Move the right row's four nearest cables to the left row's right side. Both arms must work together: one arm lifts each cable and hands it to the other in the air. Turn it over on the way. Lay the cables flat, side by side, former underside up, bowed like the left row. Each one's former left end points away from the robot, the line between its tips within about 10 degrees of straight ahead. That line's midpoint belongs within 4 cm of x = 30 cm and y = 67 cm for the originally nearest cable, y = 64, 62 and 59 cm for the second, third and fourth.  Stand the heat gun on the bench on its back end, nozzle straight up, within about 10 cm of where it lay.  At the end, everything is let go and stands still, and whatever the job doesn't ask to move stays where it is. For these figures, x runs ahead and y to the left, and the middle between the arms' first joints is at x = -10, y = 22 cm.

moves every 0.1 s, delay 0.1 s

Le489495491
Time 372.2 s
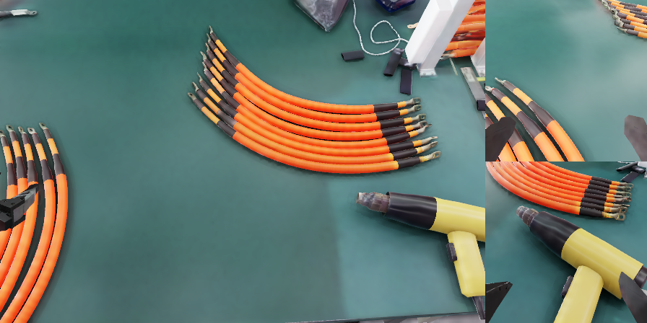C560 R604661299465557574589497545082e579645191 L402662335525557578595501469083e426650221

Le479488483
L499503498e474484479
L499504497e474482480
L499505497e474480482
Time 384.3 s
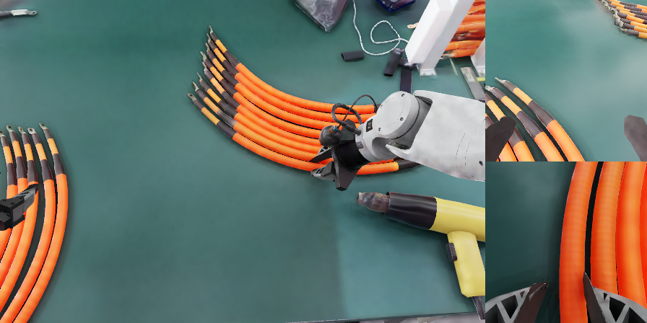C560 R536698361452586517520492598031e589590292 L402662335525557578595500469083e396614205

R500502497
R500502497
R500502497
R500503498
R500504500
R500505501
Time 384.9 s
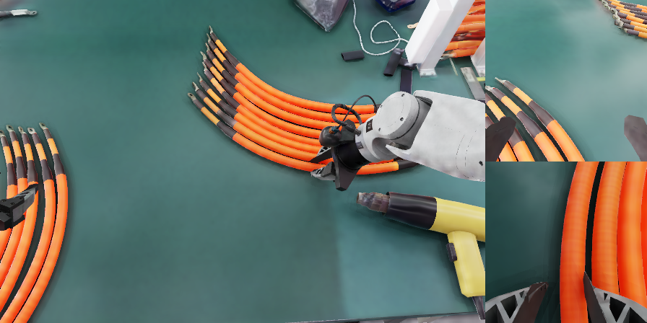C560 R536698361452586516520492598031e588590292 L402662335525557578595500469083e396614205

R500500500
R500500500
R500499503
R500499503
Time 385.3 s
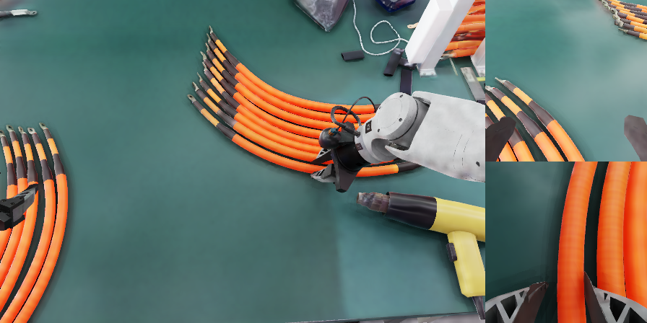C560 R536699360453587515519493598031e588591292 L402662335525557578595500469083e396614205

R499497504
R499497504
R499497504501500500469
R499497504501500500469
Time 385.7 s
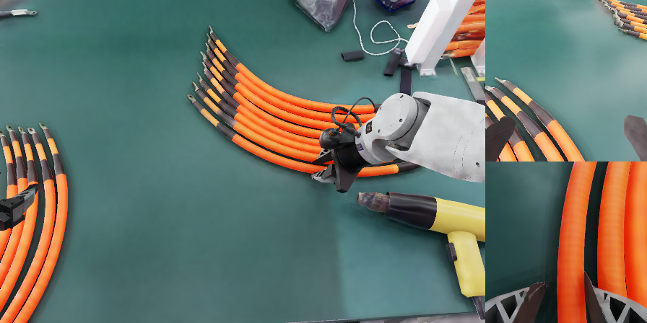C560 R536699360453587515519493598017e588591292 L402662335525557578595500469083e396614205

R499498502501500500483
R500498502501500500484
R500498502501500500484
R501494504 L506493500
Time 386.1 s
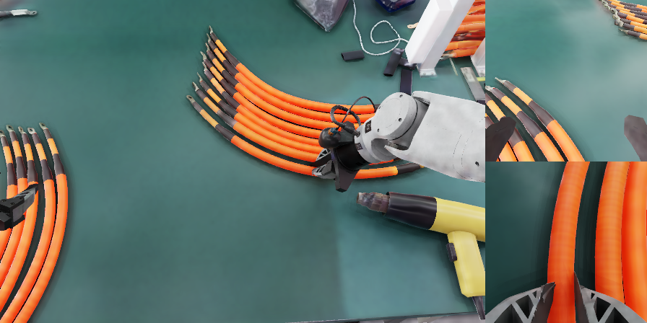C560 R536699360453587516519493598017e588590292 L402662335525557578595500469083e396614205

R502490506 L512487501
R500481508 L528481502500500494500
R498474509 L540480502499499488500
R490456510500502501490 L538482504498499483489
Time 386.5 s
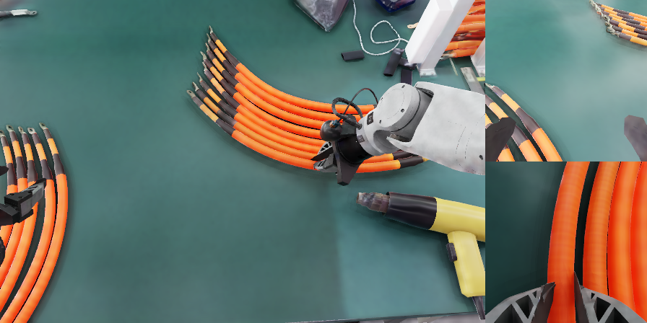C560 R536692363453587516519492598017e588586292 L411656336529556577595492470083e397616205

R485442511500504501490 L531486504497498480489
R481443511499512503490 L526489504497497480484
R480453506497520503490 L527489504497498480489
R481466500491519506490 L529489504497498479484
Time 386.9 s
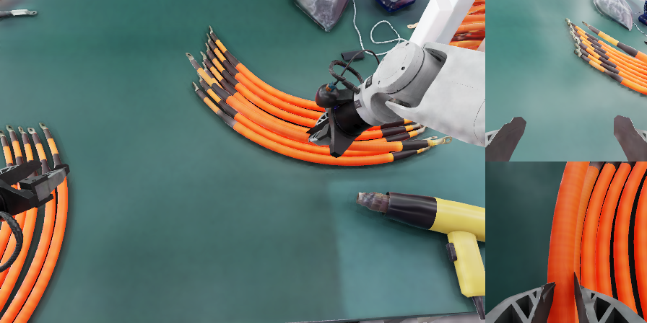C560 R531674366455587520534496594017e590577291 L422652337541550576590467474066e399622207

R480471499487516510490 L528488505497497479488
R485476501486516511490 L530489504497498479484e506510504
R483477501486515512490 L531488505498498479489e504506504
R482480500487515512490 L530492503496498480494
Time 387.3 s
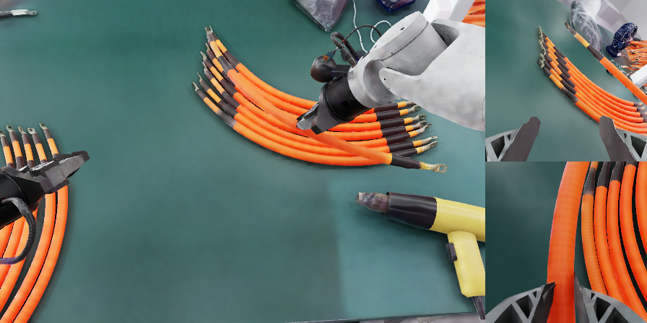C560 R524663365448584515555520581017e591575290 L434647339552538576576439479046e403628209

R481481499488515513490 L531491504496498479500
R481481497488515515490 L531490505497498479500
R481482497488516515490 L531490505497498479500e509511505
R479483495490515516490 L530490505497498479500e508509504
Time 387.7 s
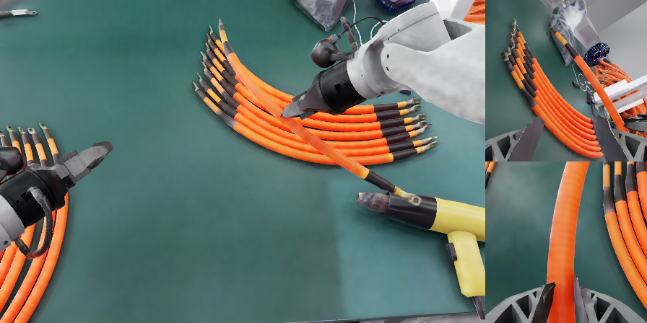C560 R516655364436575513566546560017e593577289 L446644341559525577554417485042e408635211

R477483494491515516490 L529493504496499480500
R477485493491515517490 L528492506497499479500
R475484492492514518490 L527492507497498479500
R475487491493515518490 L524493507496497479500
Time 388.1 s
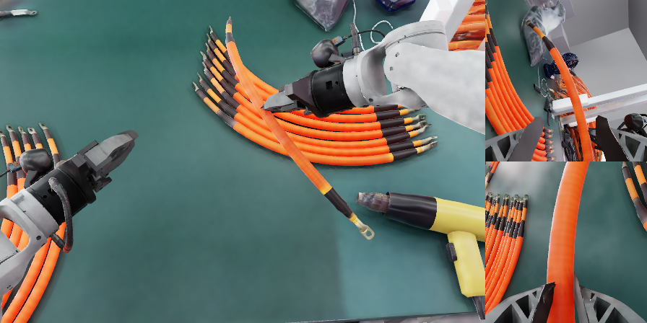C560 R506648362423560520563569536017e598580287 L457641344562510578527404490042e414640213

R474487490494515518490 L523493506496498479500
R471487486495513519490 L521494507497498479500
R469487486496512520490 L520495509497498479500
R462487483495507522490 L518495510497499483500
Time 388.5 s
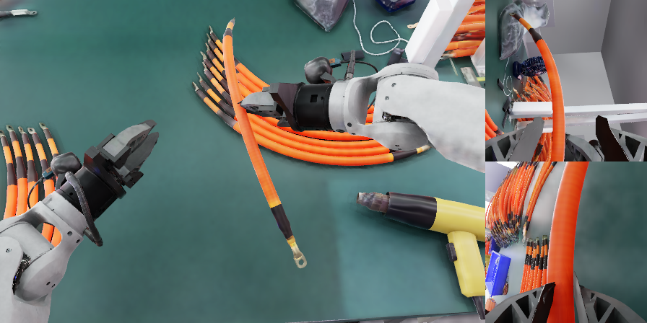C560 R494641359414537536544588515017e602586284 L467639347560492580494400495042e423647215

R457486481496502524490 L516495511498499488500
R460490482498500515490 L509496507499499494500
R466494484498500507490 L504498502
R481493491499500503490
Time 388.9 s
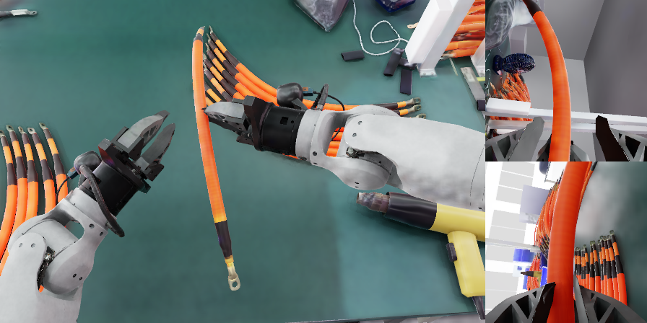C560 R480637352409519537524596510017e600592285 L471638350558488581483401497042e428650218

R493497495
hold
hold
hold
hold
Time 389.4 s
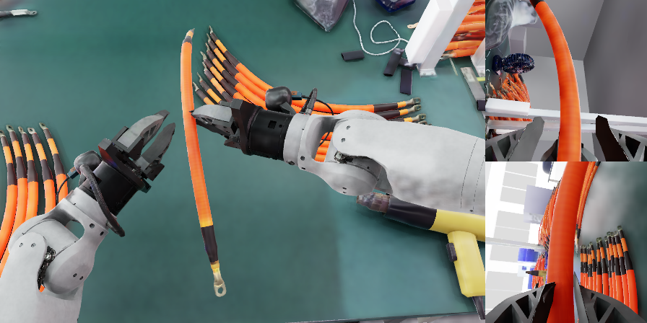C560 R477636351409518537523597509017e599593286 L471637350558488581483401497042e428651218

hold
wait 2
L506498508
L512496516502500500500
L517494522
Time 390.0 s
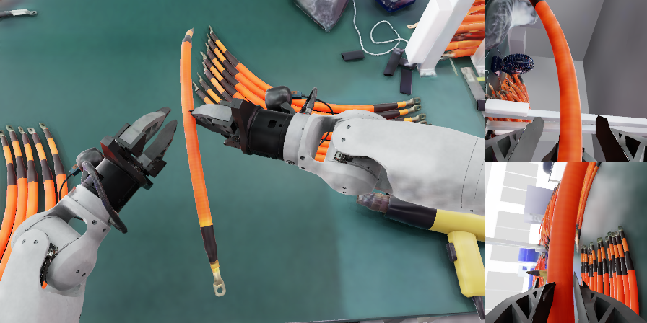C560 R477636351409518537523597510017e599593286 L472637352558487581483402496042e429651220

L519492526503500500500
L515493520
Re501507498 L509496512
Re501507498 L504499505500500500460
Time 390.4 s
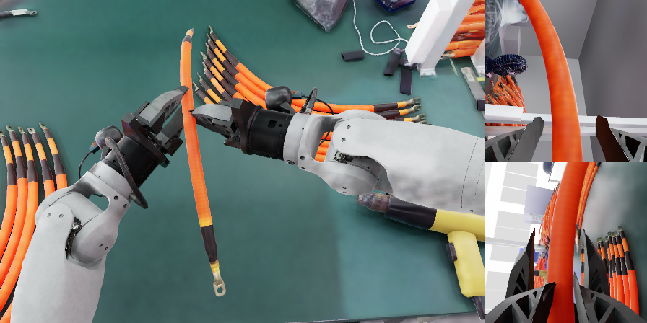C560 R477636351409518537523597510017e599593286 L478634361558485580483402493042e433652229

L502501502500500500460
L500502500500500500473
R500502500 L500501500500500500483
R500502500 L500501500500500500483
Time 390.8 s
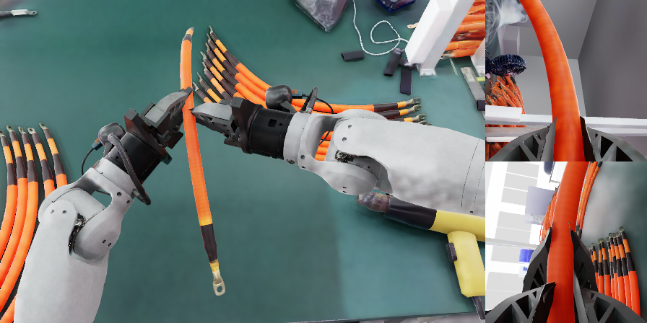C560 R477636351409517537522597510017e599594286 L479634362558484580483402493017e434652230

L500501500500500500483
R500501499500499500515
R500501499500499500515
R500501500500500500511
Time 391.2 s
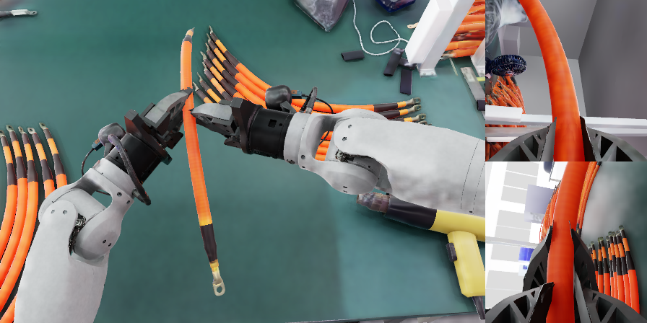C560 R477636350408518536522597510024e599594286 L479634362558485580483402493017e434652230

hold
hold
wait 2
R513499497 L491502490500500501490
R525498493 L482505480
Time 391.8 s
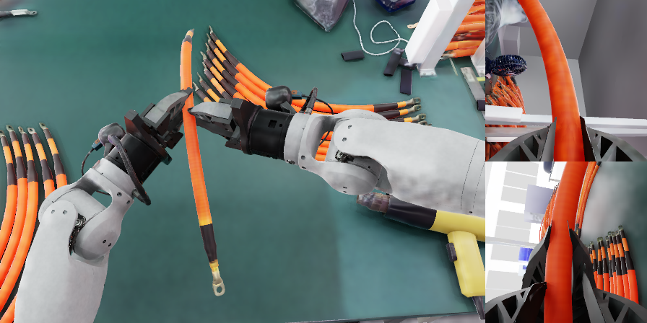C560 R478636350408518536522597510030e600594285 L478634361558485580483402493017e432652229

R539503495505496495500 L473510475498500512490
R544508496509491489500 L469513473497501522490
R541511504511490486500 L468510475498502525490
R532510507513489485500 L471513479497502526490
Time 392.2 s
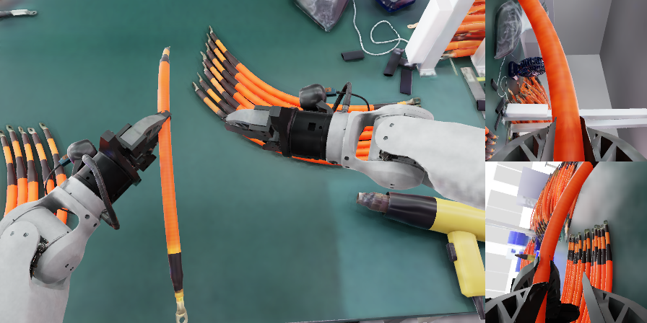C560 R493638348407524529531593522030e607591279 L468638351560499580503400496017e423647220

R529512508513488485500 L472513481497502526490
R530513509513488485500 L471512481498502526490
R528515510513488484500 L471514482498502526490
R527516511513488484500 L471515482498502526490
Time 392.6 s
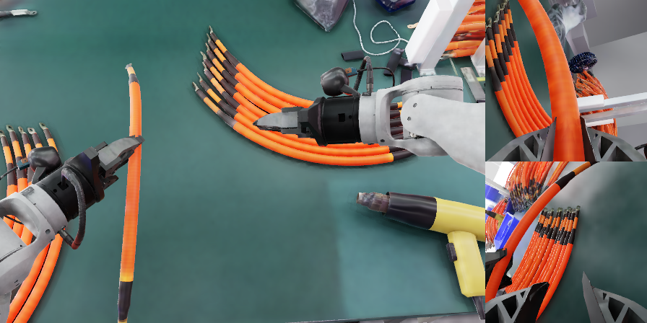C560 R505644351410539518543577547030e607587280 L457644343558525577539408501017e411638213

R527517512513488484500 L470516483498502525490
R527519512513488484500 L470517483498502525490
R525520512513488485500 L470518484498502526490
R524521512513488485500 L472519485499502526490
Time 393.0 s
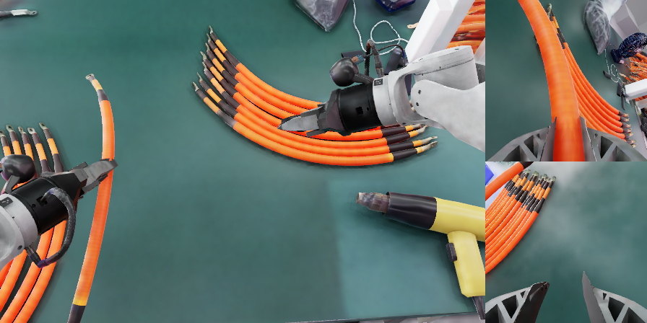C560 R516651356418556511547554570030e604584283 L445651335547548575570428502017e403628208

R523523512513487484500 L473520486499502525490
R523523512513487484500 L473521486499503525490e487475492
R521523512513488484500 L474521487499503525490e488475494
R520524511513488484500 L476523487499503525490
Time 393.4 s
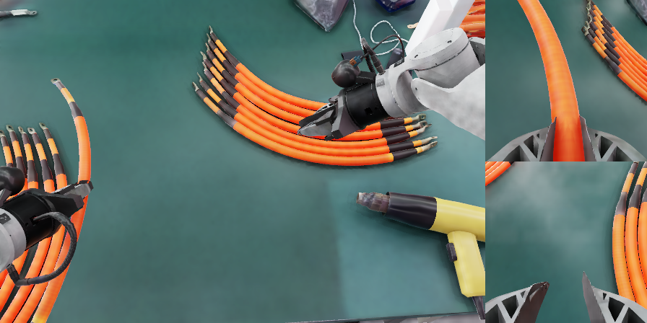C560 R525661361431572510541527587030e598582287 L433659330528563572591459501017e399619204

R518525510513487485500 L477525488500502525490
R517525510513487485500 L478526489500502525490
R518535510511488486500 L479541488499502518490
R518543510510490487500 L477552488500502511490
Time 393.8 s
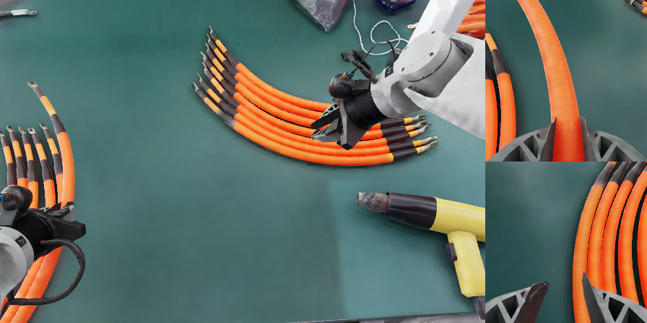C560 R533672366445583514526501597030e593582290 L424670325506570572600493498017e396614203

R514543506505495492500 L481550489498501505490
R506536502 L490539494
R503521501 L496517501
R502508499 L498504502
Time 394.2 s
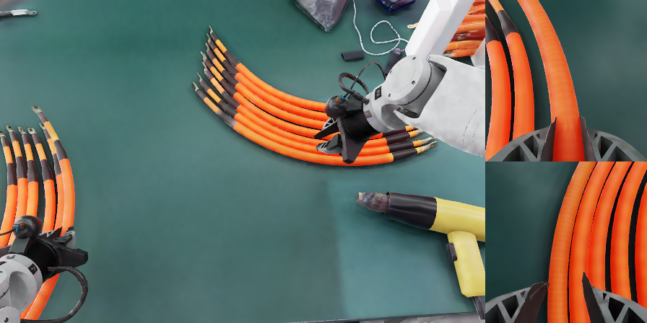C560 R537687369452586517519492598030e588588292 L418687321503571570600499496017e396614203

L499498503
L498499501
L498499501
L498499501
L499499501
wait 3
R495502502500503500500 L500506501500501501490
R491505503500505500500 L500512501500502501490
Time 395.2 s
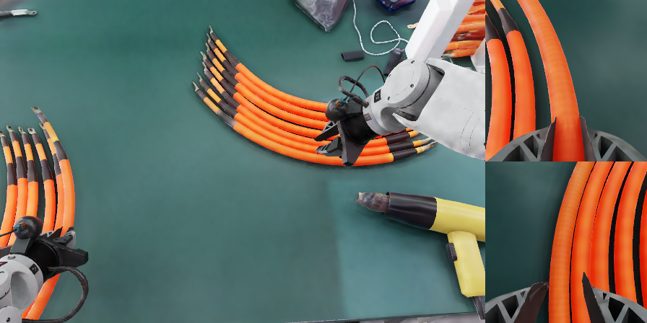C560 R537688369452586517520492598030e588590293 L418688322503571571600500496017e396614203

R491509500 L501515500
R496511499 L501516500500502499490
R499514500 L501514500
R500515501 L499513500
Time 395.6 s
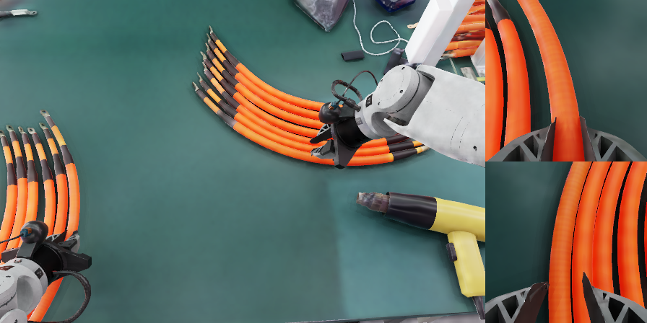C560 R535692369453586518523492597030e586591293 L418694322504571571600500494017e397616205

R499512500 L501509500
R500508499 L501507500
R498504496 L501504500
R498502492 L501503500
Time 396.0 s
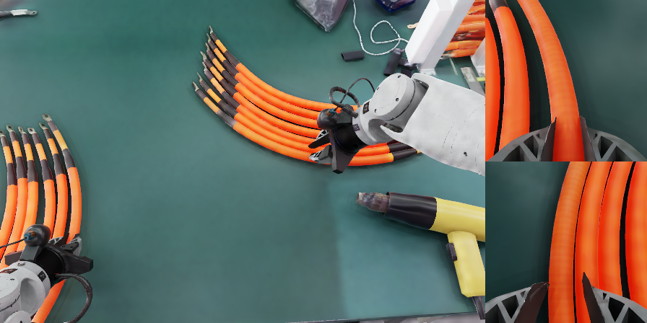C560 R535696369453586518523492597030e585594293 L417697322504571570600500493017e398618205

R499501490 L502502500
R500502491
R501505498 L501500499500500500514
R503507504 L501500499500500500511
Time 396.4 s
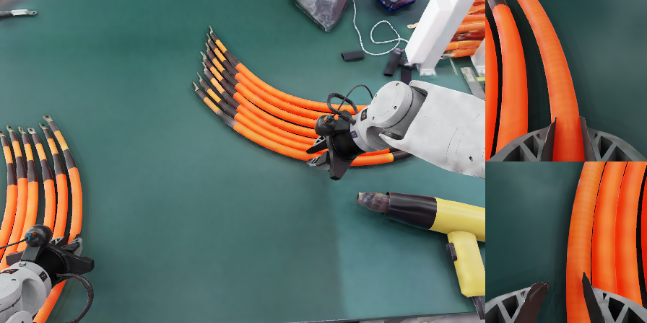C560 R534696366452586518523492597030e587593293 L418698322504571571600500494018e398618205

R502506504 L501501499500500500507
R500504501
R500502499
R499502499
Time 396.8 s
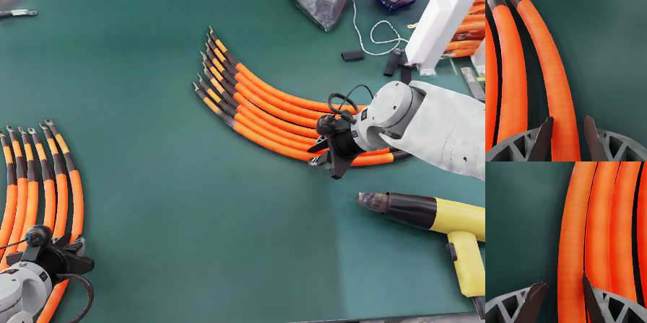C560 R535698367453586519523492597030e585595293 L418698322504571571600500493027e398619205

R499502499
R499501499
R499501498
R499501498
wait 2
R500501499500500500469
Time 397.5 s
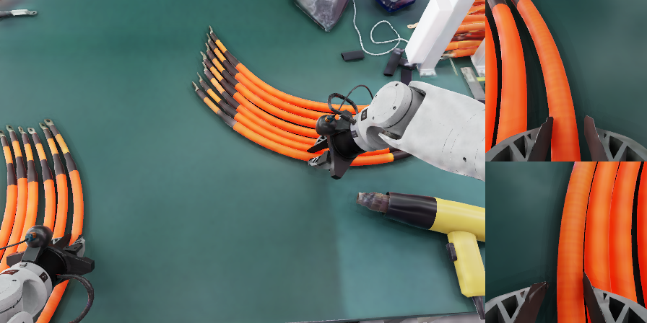C560 R535698368453586519523492597031e585595293 L418698322504571571600500494027e398619205

R500501499500500500469
R500501497499500500483
R500502497499500500485
R500502497499500500485
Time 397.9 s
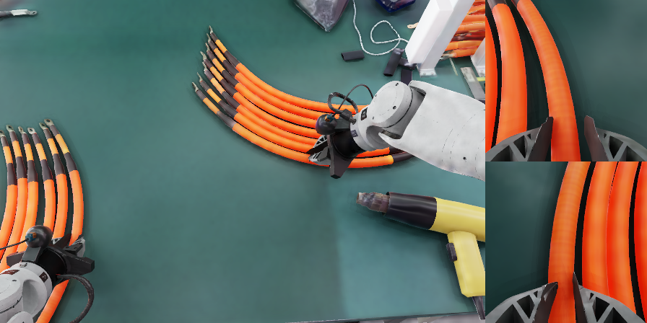C560 R534698368453586519524491597016e585595293 L418698322504571571600500494027e397618205

R500502497499500500485
R501497500 L500490500
R502493503 L501481501
R501482508 L507463504500500498500
R499472512 L513450505500500495500
R492453513502502500490 L518451508501500488500
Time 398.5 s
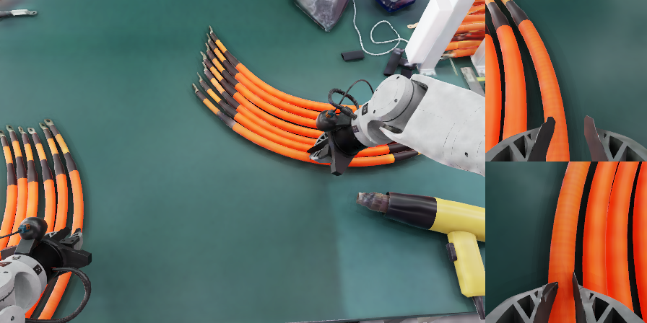C560 R534694368453587517523493597016e585592293 L420687323506571570600497494027e396615204

R488440513501504500490 L519462507501499481500
R485441512500512502490 L518468507501498479508
R483451508497520503490 L518471508500497479508
R484464501491519506490 L521472510501498478508
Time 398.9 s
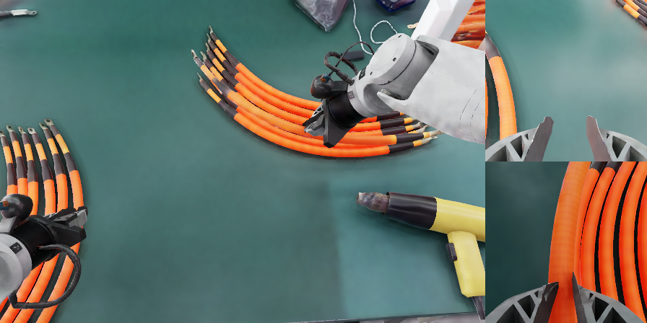C560 R529674371455587522537496593015e587582293 L428672326523566571595471496031e396614202

R483468501488516510490 L521471512502498478505
R487474502487516511490 L521473511501497478506
R486475503488515512490 L523473512501498479505
R484477501488515513490 L524475512501498479500
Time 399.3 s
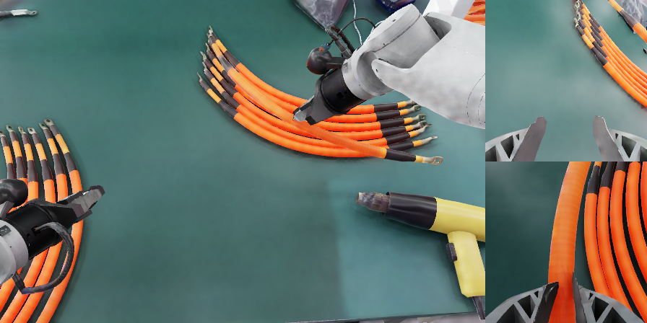C560 R522663370449584516558520579015e588579292 L438661330541554574581441498040e399620203

R485478500489516513490 L524476513501498478500
R485479499489516514490 L524477513501498478500
R483480497489515515490 L524478514501498478500
R481481495491515516490 L524479514501498478500
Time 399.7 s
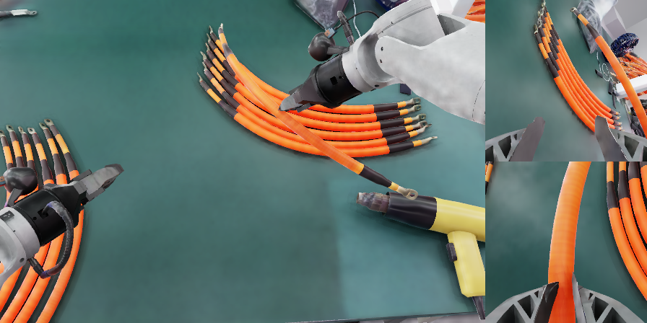C560 R515655368436576514567546558015e591581291 L448652335553538576559419499041e402626206

R481482494492515516490 L524480514501498478500
R480483492492515517490 L523481514501498477500
R478483492493515517490 L522483514501498477500
R478485490494515517490e515504489 L521485513501498478500
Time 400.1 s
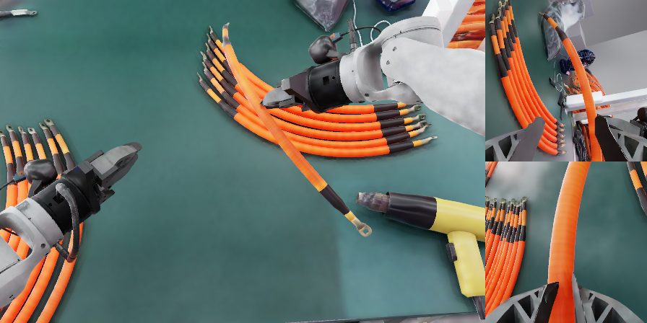C560 R506648365423561521564569535015e597584287 L458645340560518578529404499041e409635210

R476485489495515518490e514505490 L520486513501498478500
R476487487495513518490 L519488514500498477500
R473487485496512520490 L518489514500498477500
R466486482496508522490 L516491514501498483500
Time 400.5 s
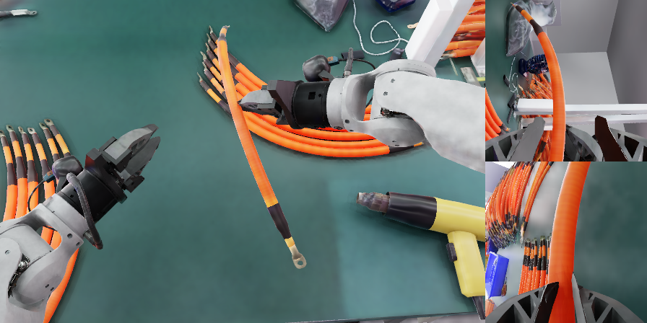C560 R495642360415541534548586516015e602588284 L466640346561497580497400498041e417644214

R461486477496503522490 L514493515501498488500
R464489481498501514490 L508494509500499494500
R469492483499500507490 L502497503
R484493492500500503490 L499498501
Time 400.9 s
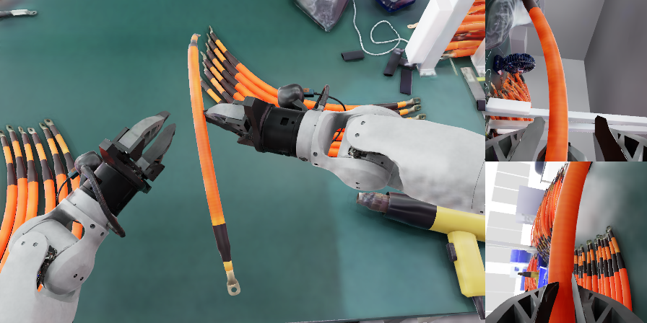C560 R481638352410521537526596508015e601594284 L471638350558488581483401497041e424648218

R495496498 L499498501
R501497503 L499498501
R501497503
R501497503
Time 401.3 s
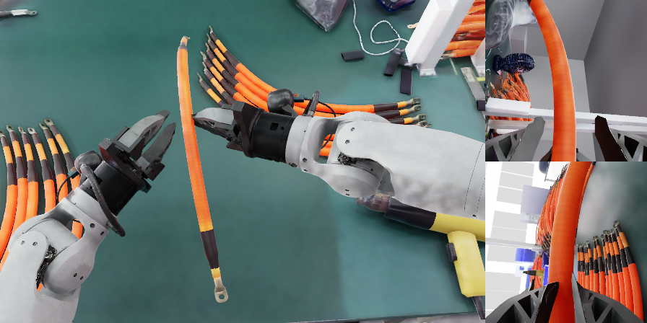C560 R478637350409520537524597508015e600595285 L471637350558488581483401497041e424648218

R501497503
R501498503
R501498502
hold
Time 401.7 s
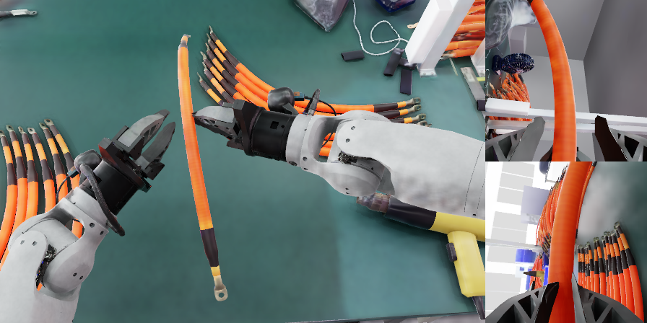C560 R478637350409520537524597508015e600595285 L471637350558488581483401497041e424648218

hold
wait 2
L506499507
L512498515501500500500
L518495521503500500500
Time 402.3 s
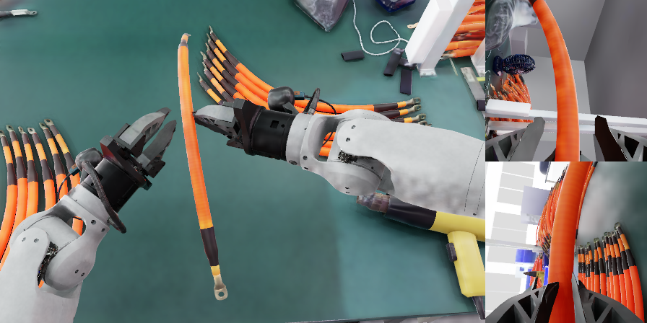C560 R478637350409519537524597509015e600595285 L473637353558488581484401497041e425649221

L521494525
L516494519502499500500
L511495511
L505498505500500499460
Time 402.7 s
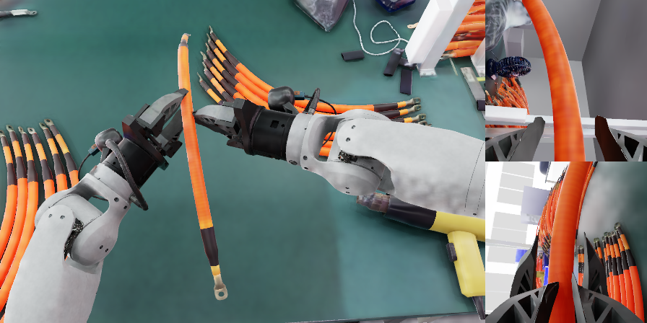C560 R478636351409519537524597509015e600595285 L478636361557486581484401494041e429650228

L503499501500500499460
L502500500500500500473
L502500500500500500483
L502500500500500500483
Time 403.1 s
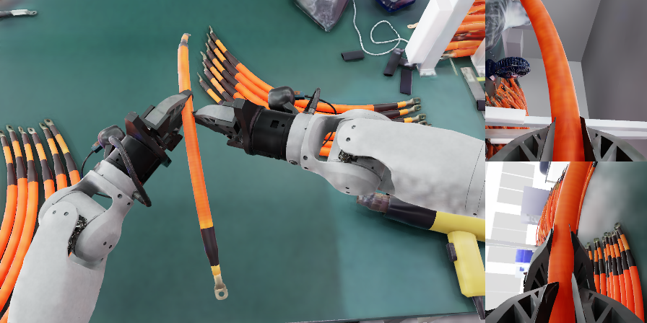C560 R478636351409519537524597508015e600595285 L478636361557486581484401495017e430651229

L501500499500500500483
R500500499500500500517 L501500499
R500500499500500500517
R500501500500500500513
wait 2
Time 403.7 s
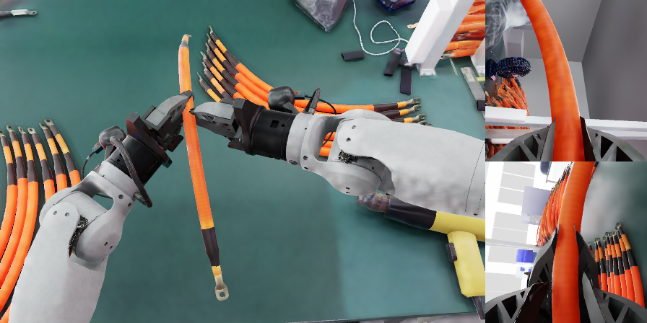C560 R478636350409519537524597509030e601595284 L479636361557487581484401495017e429651229

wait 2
R513500496 L491501490
R525499493 L483504480500501501490
R538503496505495494500e522496481 L474511475498501512490
R543507498510490489500e519492483 L471513473497502522490
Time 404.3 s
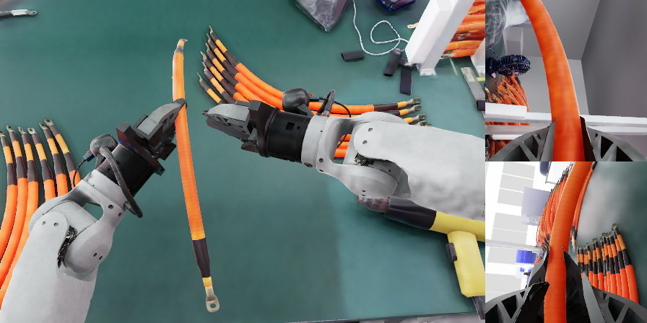C560 R485637349409521535526596510030e605594281 L475637356558489581487401495017e426649224

R540507508512491486500 L471511476498502525490
R531510509513489484500 L474512480498502526490
R527510509513488484500 L476514481497503526490
R528513511513489484500 L475513482498503525490
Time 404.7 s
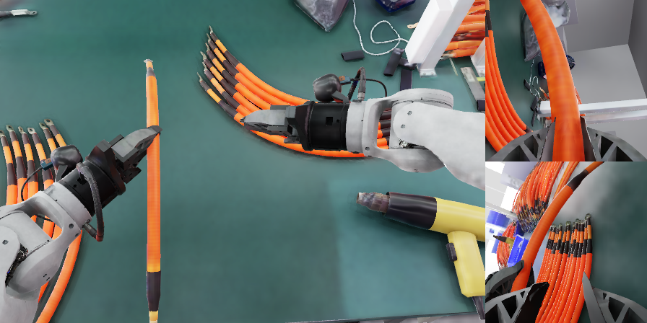C560 R500641350409534525541585533030e609590278 L465642346561514578522402500017e413640216

R526514512513488484500 L474514483498502525490
R526516513513488484500 L474515483498502526490
R526517514513488484500 L474516483499503526490
R526519514513488484500 L474517484499503525490
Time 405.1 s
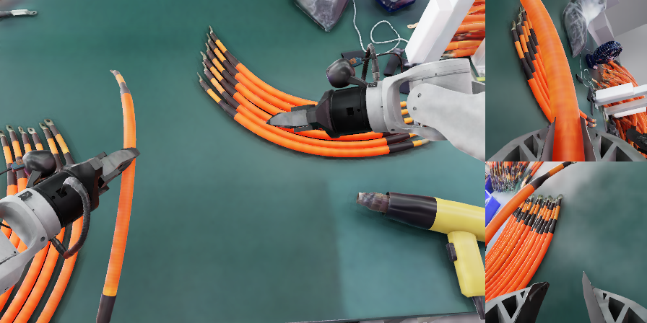C560 R512648356416552516550562561030e606586281 L453648338553540575560420501017e402628211

R524520515513488484500 L475519485499503525490
R523521515513488484500 L476519486499503526490
R522521515513487484500 L476520486499502525490
R522522515513487484500 L477520487500502525490
